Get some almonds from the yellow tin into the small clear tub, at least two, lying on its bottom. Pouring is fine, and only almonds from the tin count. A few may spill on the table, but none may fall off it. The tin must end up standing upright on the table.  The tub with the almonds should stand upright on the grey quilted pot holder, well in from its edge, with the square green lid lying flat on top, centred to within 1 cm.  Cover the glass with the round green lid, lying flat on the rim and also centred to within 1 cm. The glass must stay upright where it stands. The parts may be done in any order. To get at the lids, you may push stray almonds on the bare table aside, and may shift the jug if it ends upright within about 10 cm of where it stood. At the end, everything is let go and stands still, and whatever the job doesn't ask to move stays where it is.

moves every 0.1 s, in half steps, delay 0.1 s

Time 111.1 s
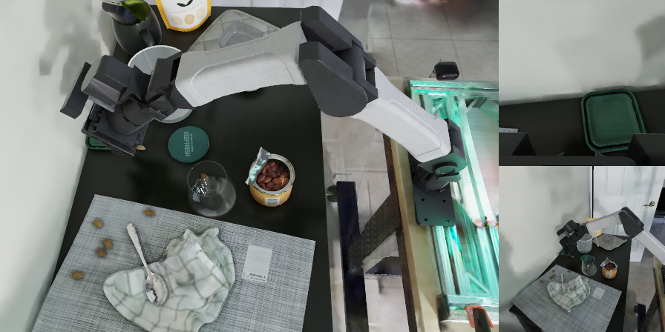C563 R431667347431572511516500599034

R467512516
R461506516
R473504510502500501500
R482510504
R485514501
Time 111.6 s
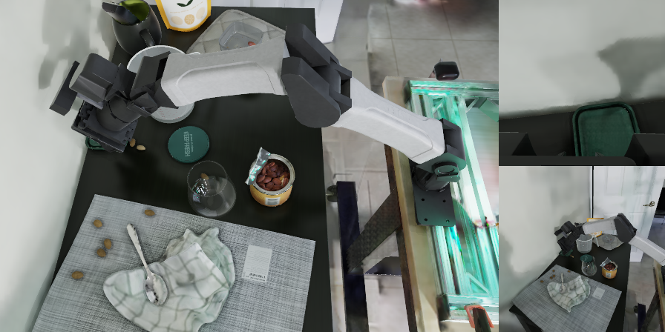C563 R426670350432573511516500599034

R489514501
R496518499
R498518499
R498520499
R498522499
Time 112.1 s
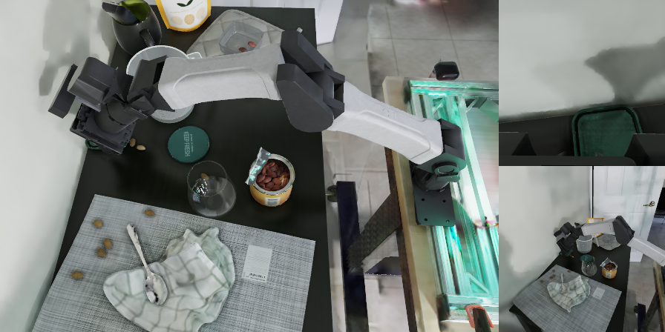C563 R425672350432573511516500599034

R498524499
R503524499
R505526498
R507524498
R507524498
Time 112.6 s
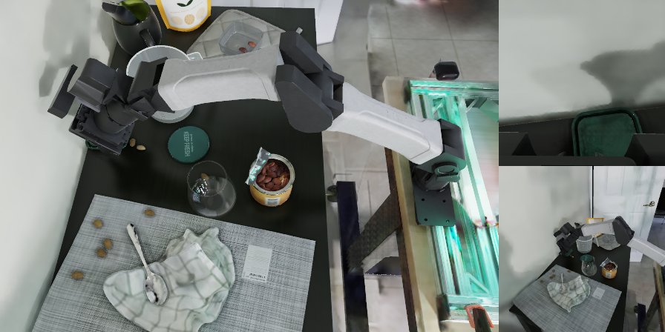C563 R424672350431571511516500599034

R507524498
R509524499
R510522497
R507516498
R505512498
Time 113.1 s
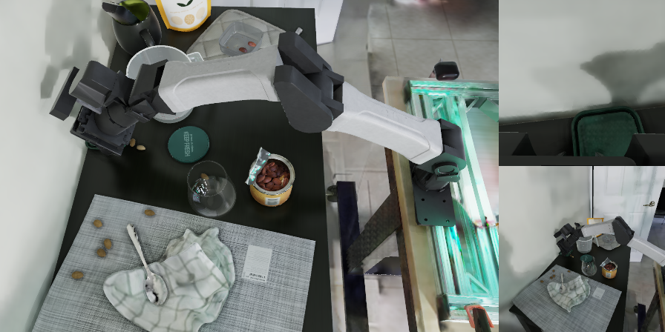C563 R424673350431571511516500599034

R508512496
R505512498
R508512496
R508512496
R508512496
R507510498
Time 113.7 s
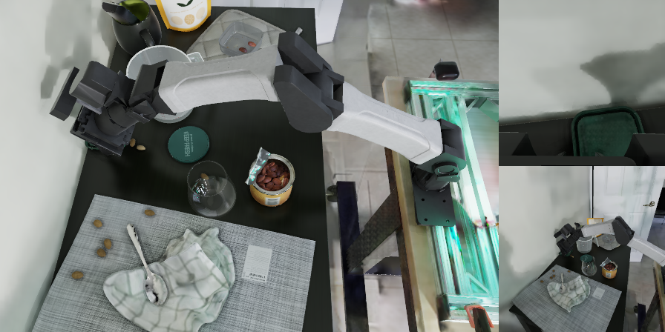C563 R424673350431571511516500599034

R507510498
R507510498
R507510498
R506510500
R506510500
R506510500
R507510498
R507510498499500497493
R506510500499500497493
R507510498499500497487
R506510494497498497487
R506510494497498497487
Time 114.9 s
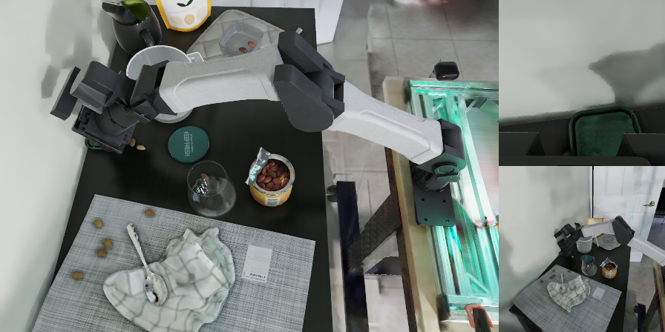C563 R424673351430571512516498599014

R506510496497500497492
R506510496497500497495
R505510498497500497492
R505510498497500497495
R505510498497500497495
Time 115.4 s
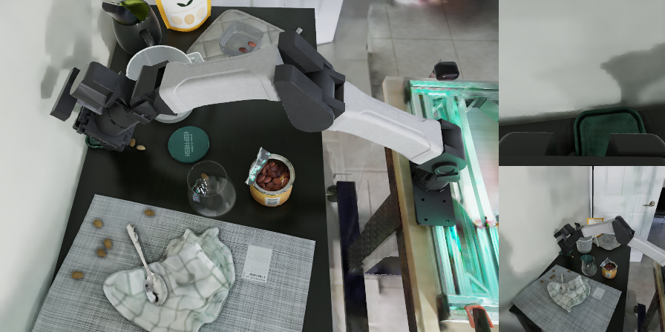C563 R424673351430571512516498599013

R503498497
R501488498497500501490
R499462497500500506490
R498440499499500510490
R496442501501500511490
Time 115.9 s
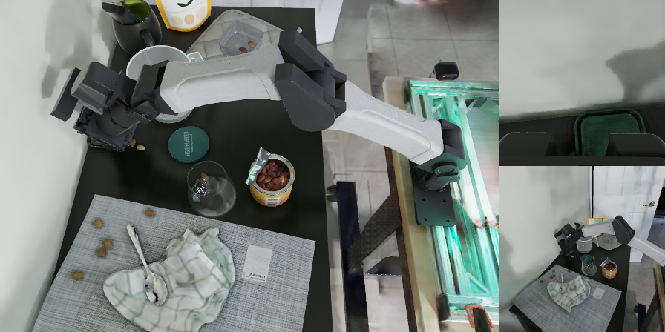C563 R425673350431572512515499599012

R489444501501500511490
R486444504502502513490
R484444503502502513490
R484444503502502513490
R482444504502502513490
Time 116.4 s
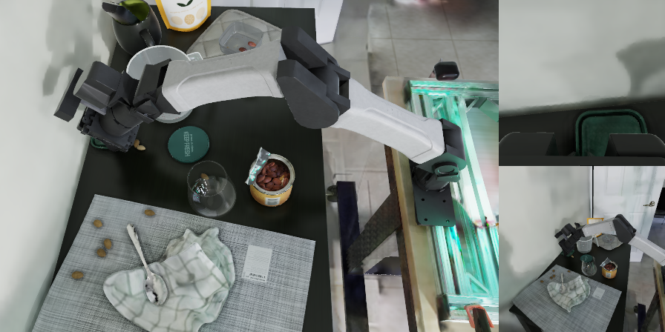C563 R426673350432572511515499599012

R482444502502502513490
R482446504502502513490
R484446503502500511490
R484448503502500511490
R484452503502500511490
R486464504501500509490
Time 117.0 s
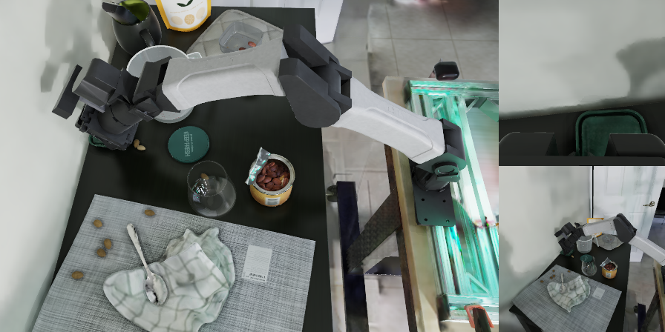C563 R426670350430571511516500599012

R490478503
R491492501
R493494502
R493494502
R495498502
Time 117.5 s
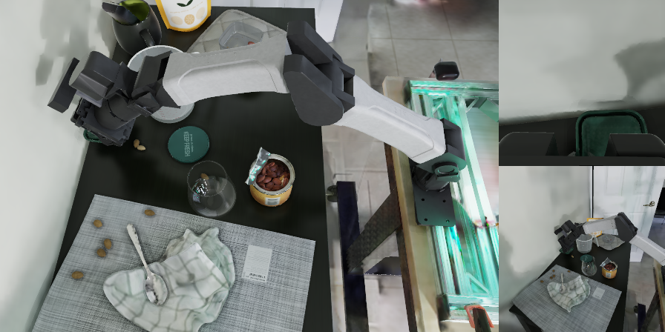C563 R425667350429569511516500599012

hold
R499506502
R500508500
R501508503
R502510501
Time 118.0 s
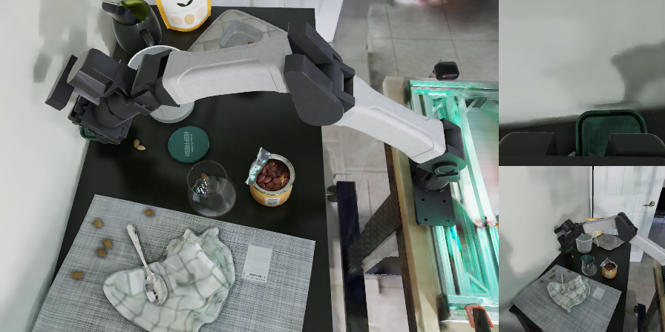C563 R424666350428568512516500599012

R502510501
R514474473501502498490
R524438443501506498490
R540400431501508498490
R551368420502510501490
R561356434501512503490
R571364459501516503490
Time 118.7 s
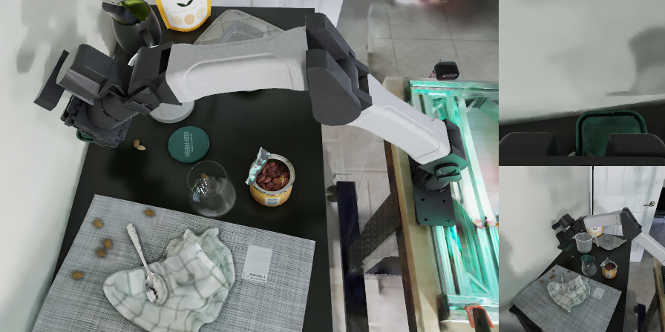C563 R430647338428568513518500598012

R586388489501520498490
R595406512500522494490
R593438530501522492490
R583456541502520494490
R580472551501518492490
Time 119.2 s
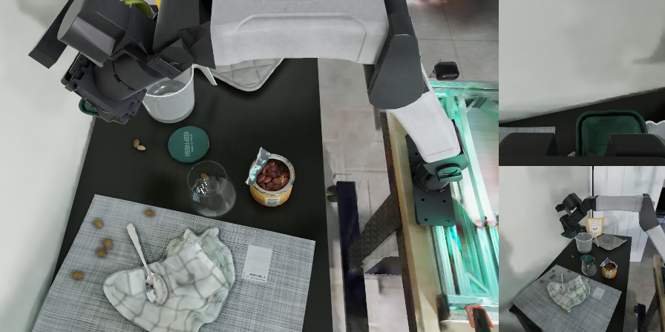C563 R443625337428566519526500596012

R563494545501516490490
R561504550501514492490
R565512556501512492490
R572512567501512492490
R556506553500510494490
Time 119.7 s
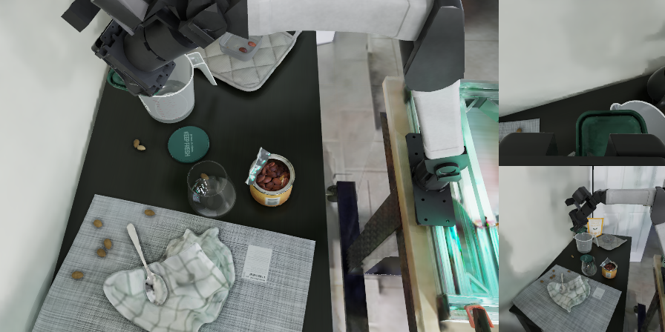C563 R455621349432568527536500593012

R552510552501506496490
R552520552499504496490
R561534561501504492490
R551530549501502492490
R549536548501502492490
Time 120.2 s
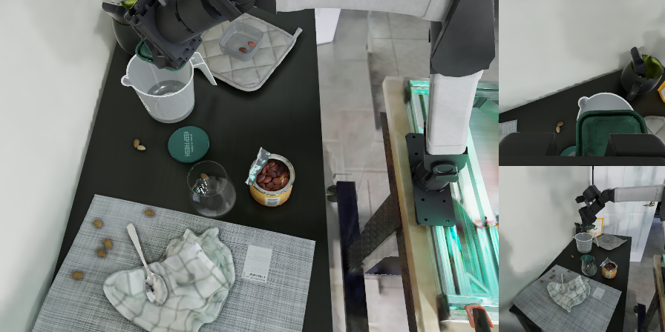C563 R463621361433567532543500590012

R547540548500500494490
R555546557498500493490
R548540546499500491490
R545544543499498491490
R543548542500498494490
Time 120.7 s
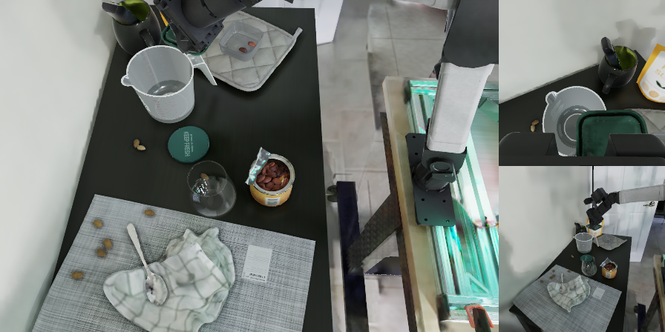C563 R470626374435567536548499588012

R548558550500498494490
R544550538499498491490
R544554538499498491490
R540556539498496493490
R548568546498496493490
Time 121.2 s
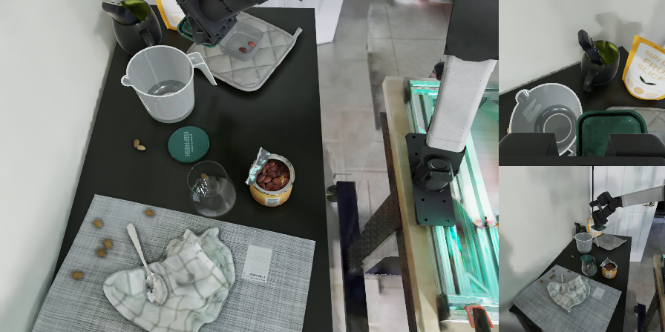C563 R475632385435566538550499587012

R543560536497498490490
R542564531497496490490
R537568534496496492490
R543586540495496490490
R540582531494496487490
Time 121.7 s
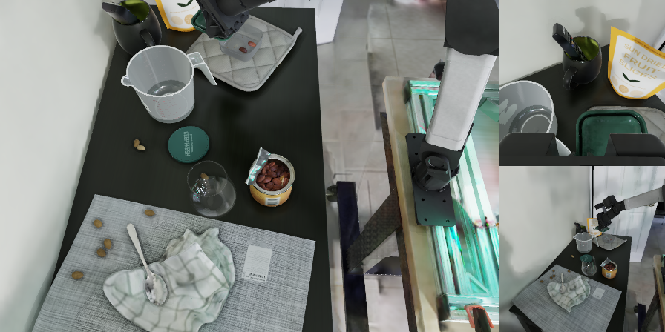C563 R481638397435564540552499585012

R536588523494496487490
R532594517492494487490
R535598516491496484490
R535596514491496484490
R531588508491496484490
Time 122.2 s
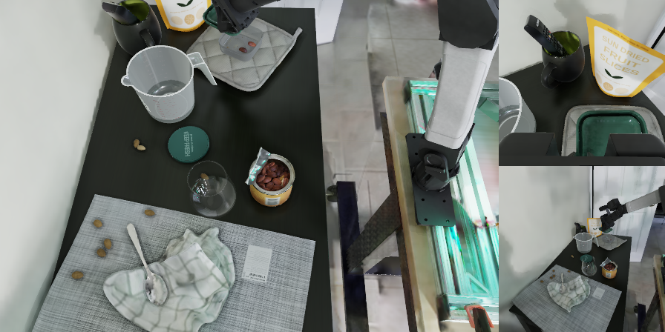C563 R485644405435564541553499585012

R527580501492496487490
R526574498492496487490
R525572494492496487490
R525570496490496486490
R527572496490498486490
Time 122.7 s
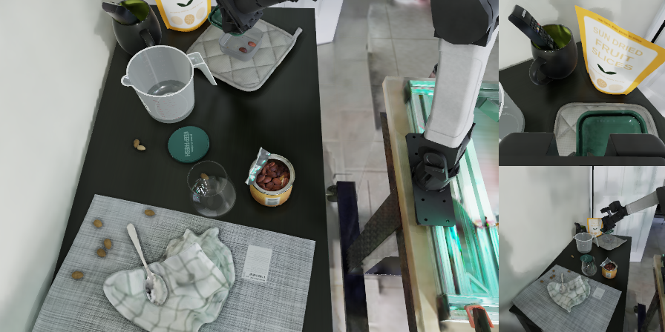C563 R487647408435564541553498585012

R528570497490498486490
R527568496491498489490
R523564493491498489490
R522564486492498487490
R520564484490496486490
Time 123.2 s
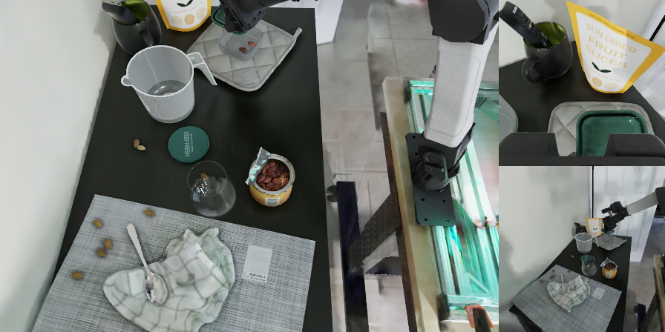C563 R488648410435564542553498585012

R520564484490496486490
R520562484490498486490
R518554485491498489490
R511532491496498494490
R505508498
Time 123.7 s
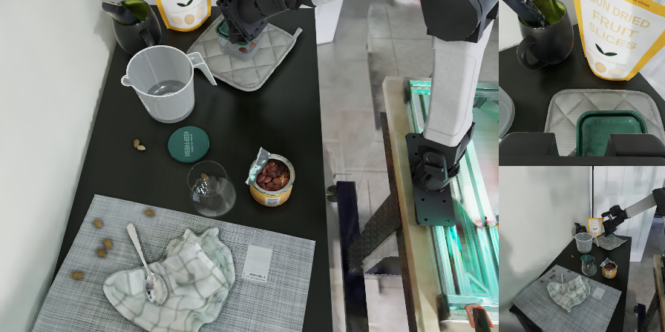C563 R490656408439569538552499585012

hold
R499494502
R497496501
R497496501
R500496500
hold
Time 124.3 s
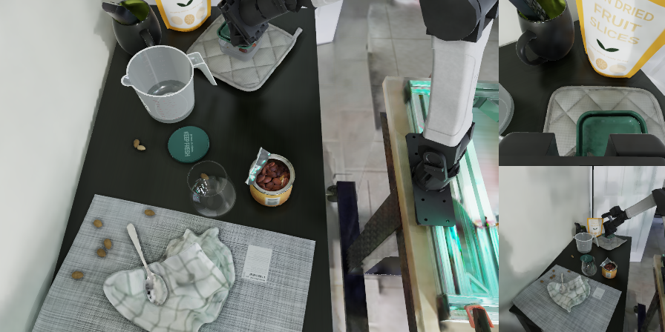C563 R491657408439569538552499586012

hold
R500496500
R499496502
R499496502
R500502500499502497490
R500508500
R500514500497500497490
R501516498496500494490
R501522498496500494490
R501526498496502494490
R500524500496502494490
R500522500
R500516500497500497514
R500514500497500497508
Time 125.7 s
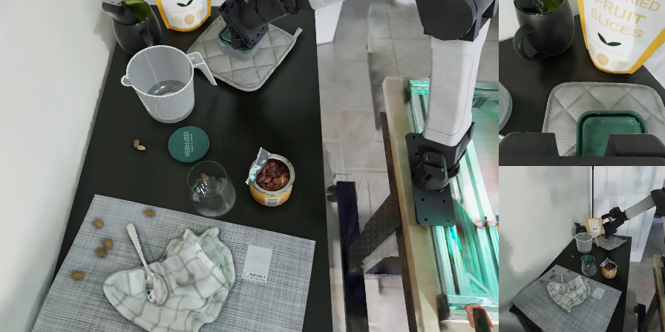C563 R491659407440571537552499586012

R500514500497500497507
R500512500497502497495
R500510500
R499504502
hold
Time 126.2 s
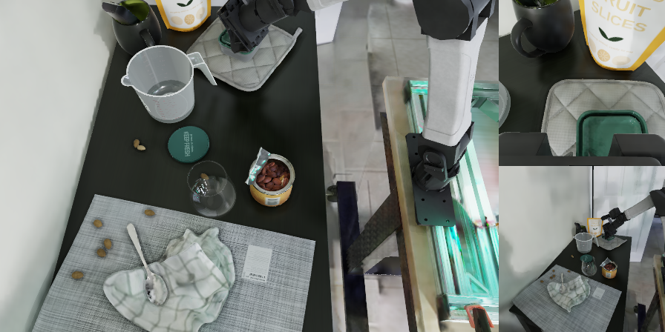C563 R491660407440572536552500586018

hold
hold
hold
hold
hold
R497490501501500503500
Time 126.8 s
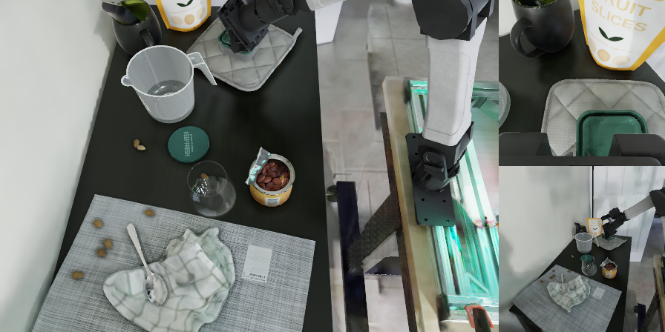C563 R491660407441572536552500586018

R496480501503500503500
R495458502508500509500
R492434506511500512500
R492434504508502513500
R493434502506504515500
R492430491498512518500
R493428478490518522500
R490424461483524526500
R488428441478528528500
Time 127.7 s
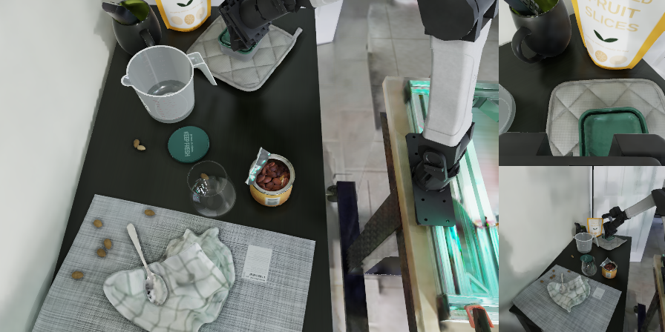C563 R491656406440571537559508581018

R491440427471532528500
R492456413468532525500
R495472410464532524494
R496480414464534524494
R494484420464536524494
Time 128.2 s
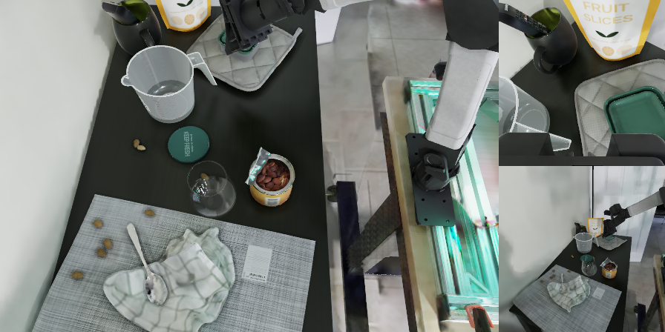C563 R488651392438570535570531564009

R490484425466536524500
R482486428468536527500
R479488432468536527500
R475494430466536526500
R471500431466536526500
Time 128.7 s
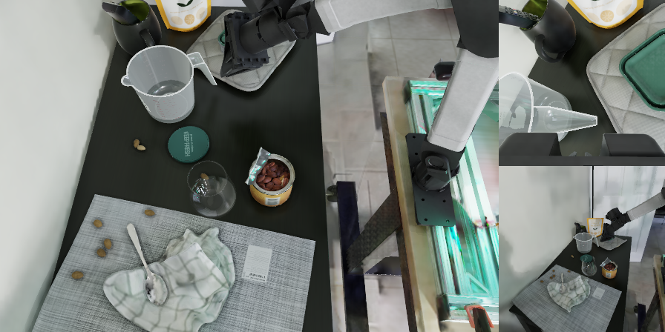C563 R484654379437571532577551538010

R465504429466538526495
R464510426464538526495
R462520426464536524496
R464534426464536519500
R478536446471528511500
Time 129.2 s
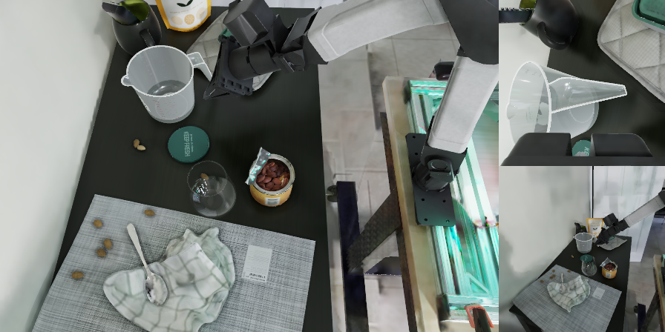C563 R474655365432566532572569511000

R483536452472526507500
R481526457477526511500
R479522457479524512500
R486522459482518509500
R493522470483516507500
